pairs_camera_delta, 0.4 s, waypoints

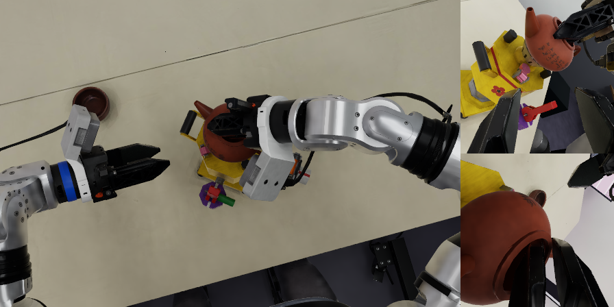R -17 -35 632, -74 2 67, -66 -13 -74, 8. L -97 6 634, 91 -25 32, 40 35 -85, 44. Camera 833, 0 -21 -98

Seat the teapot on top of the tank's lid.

R: position x=+1 y=-1 z=+2 rotation rx=-0.2 ry=+1.6 rz=+0.2 grip=-4 | L: position x=+0 y=+0 z=+0 rotation rx=-0.1 ry=+0.1 rz=+0.0 grip=-1
